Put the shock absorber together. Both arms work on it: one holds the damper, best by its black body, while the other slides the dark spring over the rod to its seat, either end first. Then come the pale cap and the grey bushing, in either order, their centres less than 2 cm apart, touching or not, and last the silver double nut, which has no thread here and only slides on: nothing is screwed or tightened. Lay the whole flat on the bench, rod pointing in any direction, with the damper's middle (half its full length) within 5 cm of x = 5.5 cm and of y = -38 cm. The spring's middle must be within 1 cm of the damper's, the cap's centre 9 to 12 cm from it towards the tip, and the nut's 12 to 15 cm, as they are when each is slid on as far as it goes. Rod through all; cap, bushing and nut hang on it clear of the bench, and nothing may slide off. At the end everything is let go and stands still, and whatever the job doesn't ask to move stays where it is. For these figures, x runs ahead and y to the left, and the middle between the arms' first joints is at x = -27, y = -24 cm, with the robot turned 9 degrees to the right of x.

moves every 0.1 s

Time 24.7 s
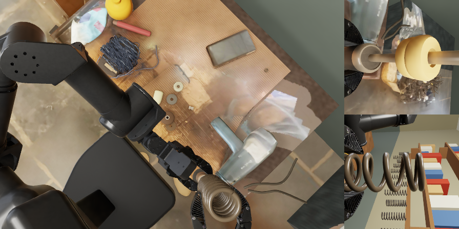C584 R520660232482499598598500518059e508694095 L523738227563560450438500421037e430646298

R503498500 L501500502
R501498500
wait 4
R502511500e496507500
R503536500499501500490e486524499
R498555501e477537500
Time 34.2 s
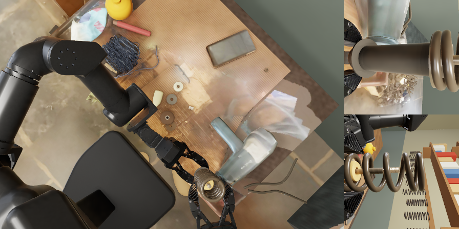C584 R521707232482499598598500518059e489713095 L524761228574537444439500421037e429682306

R500506500 L497503497
R500512500 L497503497
R500516500 L497502497
R500516500 L497503497e497505501
R500515500 L498502497e497505501
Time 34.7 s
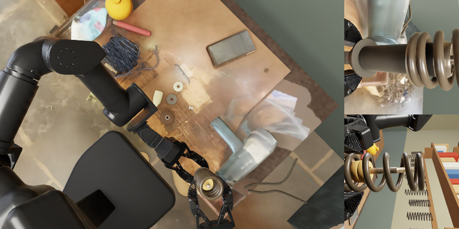C584 R521713232482500598598500518059e488714095 L524761228574538444439501421037e428682306

R500515500 L498502497
R500515500 L498502497
R500512500 L498502497
R500512500 L498502497
R500513500 L498502498
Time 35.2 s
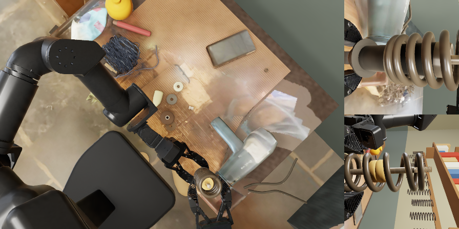C584 R521719232482499598598500518059e487716096 L524761228574538444439500421037e428683306

R500515500 L498502498
R500515500 L498502498
R500516499 L498502498
R500516499 L498502498
R499515500 L498502498
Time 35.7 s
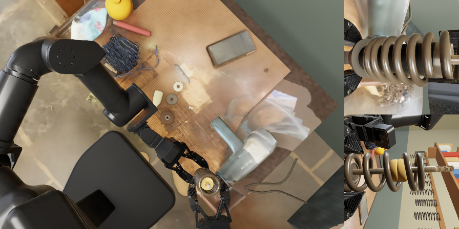C584 R521727232482500598598500518059e485718097 L524761228573538444439500421037e428683306

R499511501 L498502499
R499509500 L498502499
R499508500 L498502499
R499507500 L498502499
R499507500 L498502499
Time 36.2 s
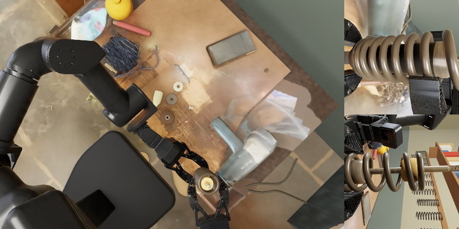C584 R521730232482499598598500518059e485720098 L524761228573537443439500421037e428683306

R499504500 L499502499500500500536
R499502500 L499502499500500500536
R499502500 L499501500500500500532
R499502500 L502498504500499500514
R499502500 L503498504
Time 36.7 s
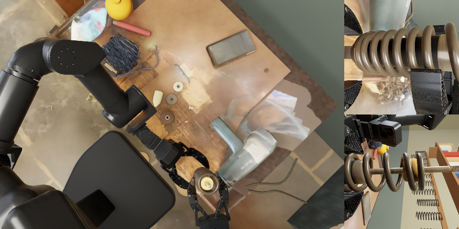C584 R521731232482499598598500518059e485720098 L522762226573538443438499421070e428684306

R499502500 L503498505
L504498505
L504498505
R497502502497500498490 L499495508
R496502504496500496490 L495493511
R495502504495500496490 L493492513
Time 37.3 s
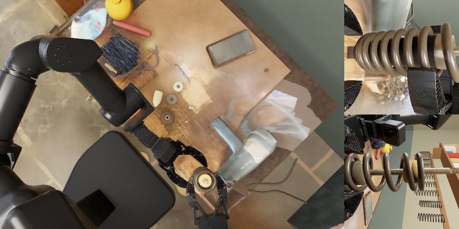C584 R520731233482503598598497518059e485719098 L520761228573538443438499421070e426682307

R495502504495500496490 L493491513
R495501504495500496490 L493491513
R496501503496500497490 L495492512
R497501503497500497490 L496492511501499499485
R498501503497500497490 L496491510501499499485
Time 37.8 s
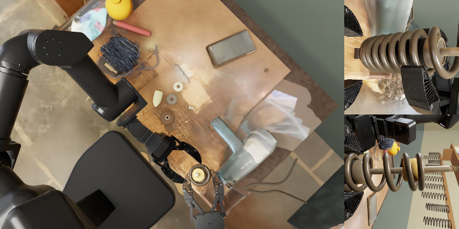C584 R518732235483510598598493518059e488717097 L516758232573538443438499421064e421679310

R498501503497500497490 L496491510500499499488
R498501502497500497490 L497492509500499499495
R499501502497501497490 L498492509
R499501502497501497490 L499492508
R499501501498500498490 L499493508
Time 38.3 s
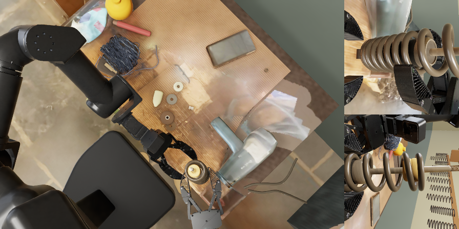C584 R516732237483516597598489519059e490716097 L513756234573538443439499421056e417677311

R500500501498500498490 L499493507
R500500501 L499494507
R500500501498500498490 L500494507
R500500501 L500495507
L501496506
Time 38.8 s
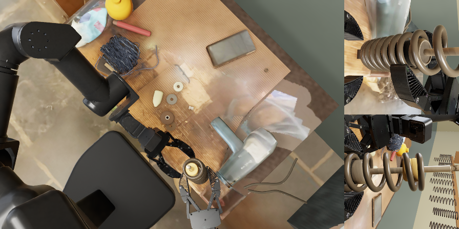C584 R515732237483519597597488519059e491715097 L511754235573538443439499421056e415676312

R500500502499501498490 L502497505
R499501503498501497490 L503497505
R499501503497500496490 L503498505
R499501502497500497490 L503498505
R500501502497501497490 L503498505
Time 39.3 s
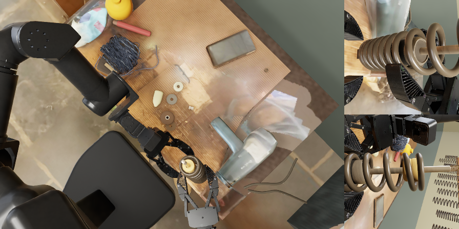C584 R514733238484523596597485520059e493713097 L511754235573538443438499421056e415675312

R500501503497501497490 L503498505
R499501503498500496490 L503498505
R499500503498500496490 L503498503
R500500503498501497490 L502499502
R502500502 L501499501
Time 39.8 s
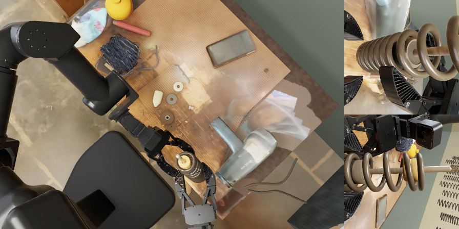C584 R512734240485527595596481520059e495712097 L511753236573538443439500421056e415675312

R502499501 L501499501
R503499500
R503499500
R503499500
R503499500
R503499500
R503499500
R503499500
R502499500
hold
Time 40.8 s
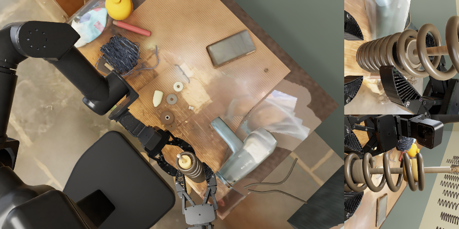C584 R513734240486528595596480520059e495712097 L512753236573538443439500421056e414675312

hold
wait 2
L498497506501500501500
L496494511502500502500
L494491522504501504500
L492490530505501507500
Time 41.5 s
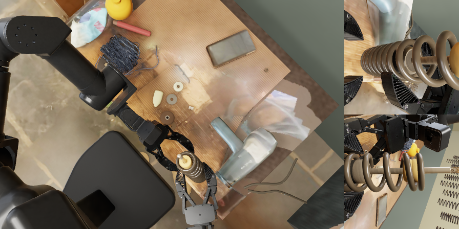C584 R513734240486528595596480520059e495712097 L510751242571543444439499421056e411669313

L495491526505500505500
L496494525505500505500
L493497530506500508500
L496495535507500508500
L497496536507500507500
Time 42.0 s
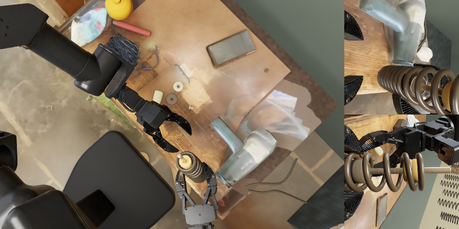C584 R513734240486528595596480520059e495712097 L507748257565556449439499421056e405657312

L497498538507500508500
L496499536507500508500
L498498536507500508500
L497500537507500509500
L498500536507499508500
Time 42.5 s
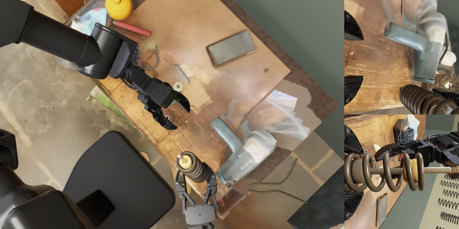C584 R513734240486528595596480520059e495712097 L506747275555571456439499421056e404648309

L497502536507499507500
L496504537507500508500
L497504536507500508500
L499502521504500505500
L499503516503500504500
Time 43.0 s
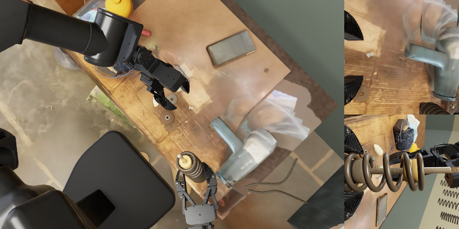C584 R513734240486528595596480520059e495712097 L505748289547580464439500421056e407644306

L497506517504500505500
L498506519504500505500
L498505515503500504500
L498504513503500503500
L497505509502500503500
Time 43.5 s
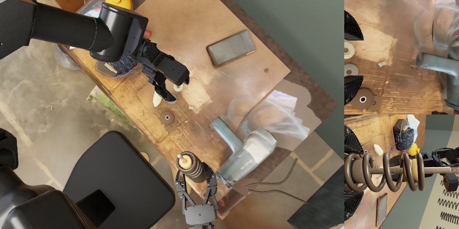C584 R513734240486528595596480520059e495712097 L504750296542585468439501421056e411643305

L498504507
L498505506501500502500
L498506506501501503500e508499497
L498505506501501503500
L498504507501500502500
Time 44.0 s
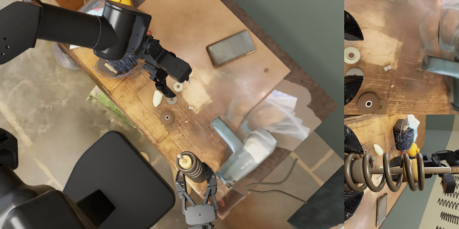C584 R513734240486528595596480520059e495712097 L504751300539587470439500421056e413643304

L498504504
L498503501
L498503500
L498502500
L498502500
L498502500
L498502500
L498502500
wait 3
L502515500
L505530500
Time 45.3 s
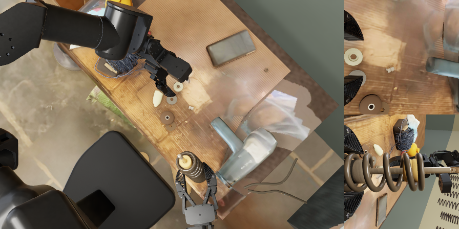C584 R513734240486528595596480520059e495712097 L504756300538587470439500421056e415644305

L504526499
L502514499
L503503501501500499463
L502501501501500499463
L502499501500500500471
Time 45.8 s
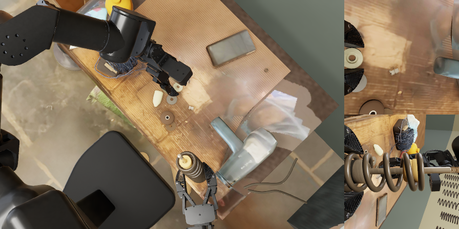C584 R513734240486528595596480520059e495712097 L504761300538588470439500421033e417648305

L502499500500500500487
L502499500500500499487
L502499500500499499487
L501491498
L500483496
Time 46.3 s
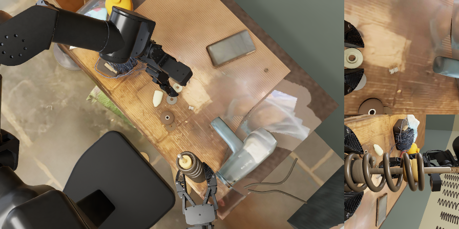C584 R513734240486528595596480520059e495712097 L504760299538588470439500421033e416647305

L500466490498500497490
L499454483496500495490
L498448477496500494490
L497447473496500495490
L496447470496500495490
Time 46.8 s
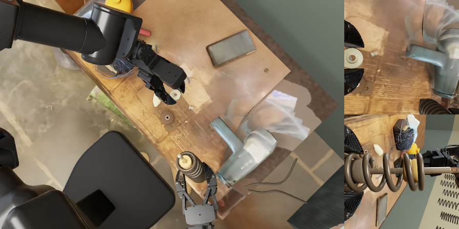C584 R513734240486528595596480520059e495712097 L502738289543583465439498420033e405636303

L496448469496500494490
L496449468496500494490
L496450468496500494490
L496450466496500494490
L496450466496500494490
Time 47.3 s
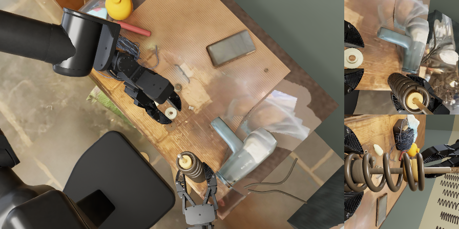C584 R513734240486528595596480520059e495712097 L499714272550575458440496420033e391627298

L497451465496500494490
L497452464496500494490
L498456464496500494490
L500458466497500494490e485486483
L501470474498500496490e491488486
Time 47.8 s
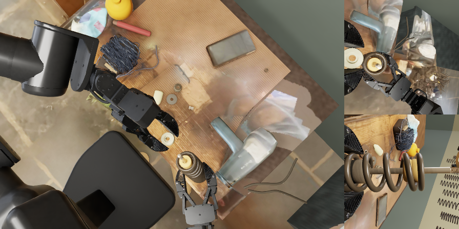C584 R513734240486528595596480520059e495712097 L497694254557567452440494420033e382622291

L503479482499500497490
L502490492
L501496498
hold
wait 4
L504499496
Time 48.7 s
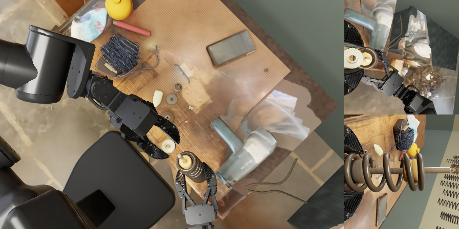C584 R513734240486528595596480520059e495712097 L498690251558566452440495420033e382620289

L508499492
L510500491
L509500493
L507500495
L506500495
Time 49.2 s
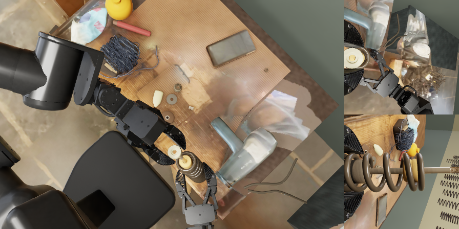C584 R513734240486528595596480520059e495712097 L502690248558566452440495420033e386618288

L505500496
L505501496
L504500497
L503502497
L503504498
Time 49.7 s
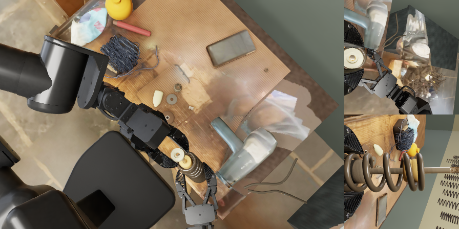C584 R513734240486528595596480520059e495712097 L503690246558566452440495420033e388618288

L501504499
L500502499
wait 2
L501502500
L501503500
L501505499
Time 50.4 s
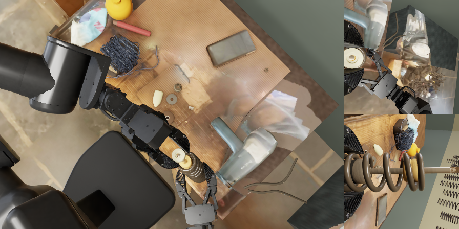C584 R513734240486528595596480520059e495712097 L504691246558566452440495420033e389618288

L501506499
L502510498
L503514497
L503517496
L503517496
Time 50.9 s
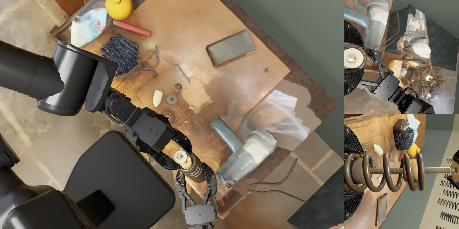C584 R513734240486528595596480520059e495712097 L505697245558566452440496420033e392619289

L502511497
L501509498
L502508498
L501509498
L501508498
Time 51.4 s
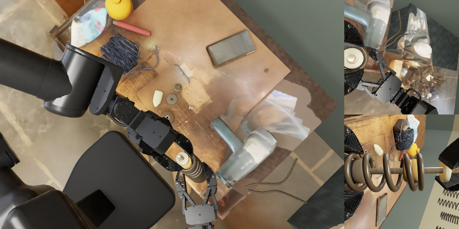C584 R513734240486528595596480520059e495712097 L506701243558566452440495420033e395620290

L501506499
L500506499
L501506499
L501507498
L501505499
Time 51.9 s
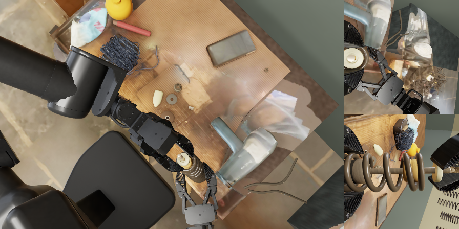C584 R513734240486528595596480520059e495712097 L507703243558566452440495420033e397621291

L500503499500500500518
L500501500500500500518
L499501500500500500515
L499501500500500500506
hold
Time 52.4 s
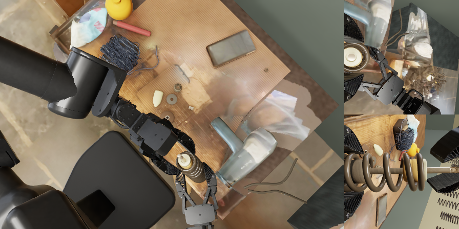C584 R513734240486528595596480520059e495712097 L507704243558566452440495420049e397621291

hold
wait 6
L496502506
L492504511501500501500
L488509520502500502500
L487513527503500503500
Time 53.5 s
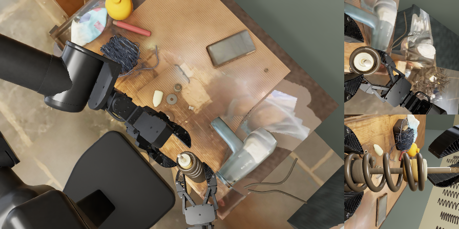C584 R513734240486528595596480520059e495712097 L503706249557568453439496421049e394622293

L489512523501500503500
L494513523502500503500
L495518528503500503500
L495520529503499504500
L497522528502499504500
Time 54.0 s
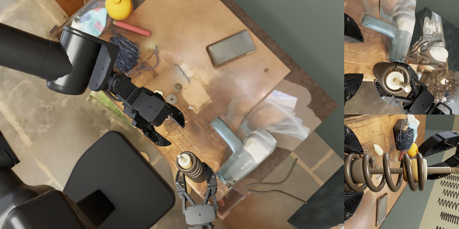C584 R513734240486528595596480520059e495712097 L500714262553573457439497420049e393625295

L499523528503500504500
L499524527503500504500
L501524527503500503500
L502525527503500503500
L502525526502500504500
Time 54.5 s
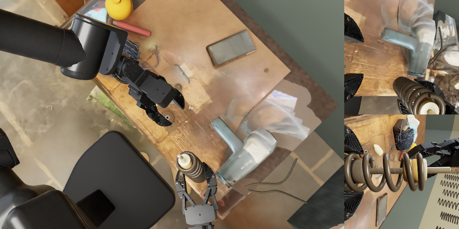C584 R513734240486528595596480520059e495712097 L501726275549578461439498421049e398629299

L502525525502500504500
L503526526503500504500
L503526525503500504500
L504526524503500504500
L504527524503500504500
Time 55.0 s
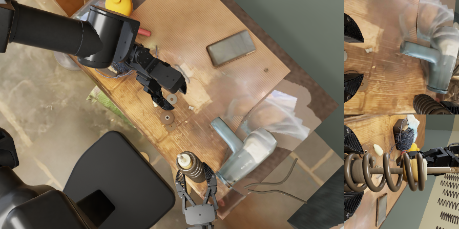C584 R513734240486528595596480520059e495712097 L502739288544583465439499421049e406634301

L504526523503500503500
L502516513
L502514510501500502500
L503515511502501502500
L502516511
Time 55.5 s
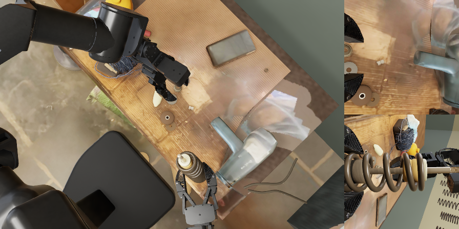C584 R513734240486528595596480520059e495712097 L504747296541585468439500421049e412639302

L501513508501500502500
L501511507
L501508505
L501507504501500501500
L501506503
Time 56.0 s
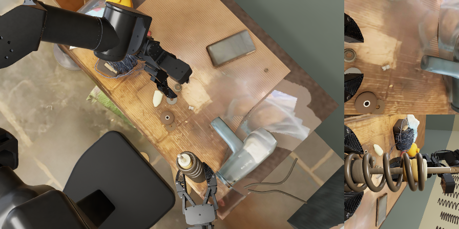C584 R513734240486528595596480520059e495712097 L504752298540587470439500421049e415641303

L501506504
L501506504500500501500
L501506503
L500505502501500501500
L500502501
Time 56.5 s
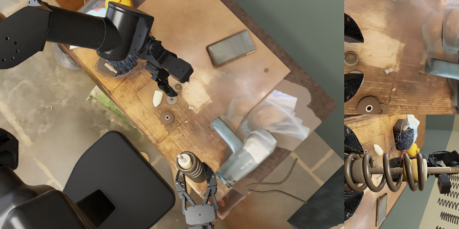C584 R513734240486528595596480520059e495712097 L505754300539587470439500421049e417643303

hold
hold
hold
L499513500
L499525500
L498524498
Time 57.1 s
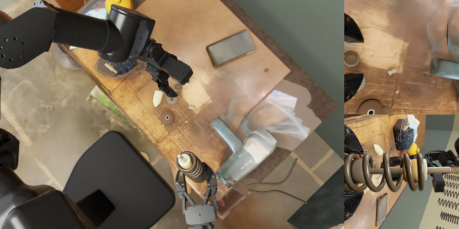C584 R513734240486528595596480520059e495712097 L505760300539588471439501421049e418646304

L499514499
L501505500500500500465
L501502500500500500465
L501500500500500500474
L500500500500500500488
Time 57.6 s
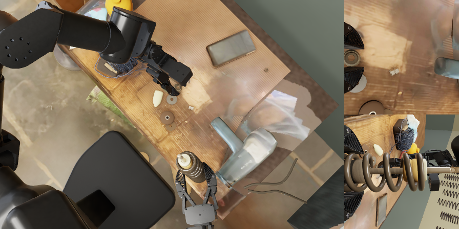C584 R513734240486528595596480520059e495712097 L504762300538588471439500421028e419647304

L500500500500500500488
L500500500500500500488
L500494498
L499487496499500499490
L499472491498500498490
L497461486497500497490
L498453480496500496490
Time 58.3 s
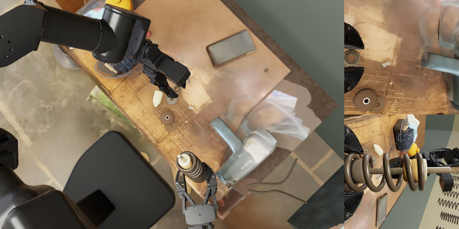C584 R513734240486528595596480520059e495712097 L503751296541586468439499421028e413641303

L496452476496500495490
L495452473496500495490
L495452472496500495490
L495453472496500495490
L494454471496500495490
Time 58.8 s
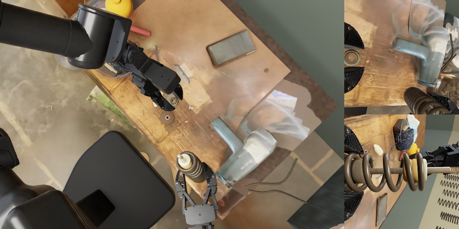C584 R513734240486528595596480520059e495712097 L500728282548579462440498420028e399630299

L494454469496501495490
L495454469496501495490
L495455468496500495490
L494456468496500495490
L495456468497500495490e478485483
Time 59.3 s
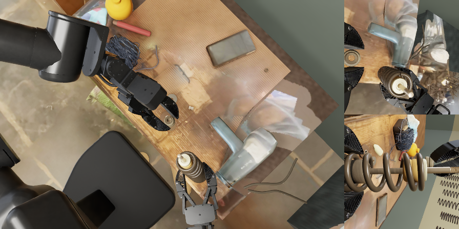C584 R513734240486528595596480520059e495712097 L497706266554572456440496420028e386623293

L496456467497500495490e480486482
L498460468497501495490
L499464470497501496490
L500475478498500497490
L501483484
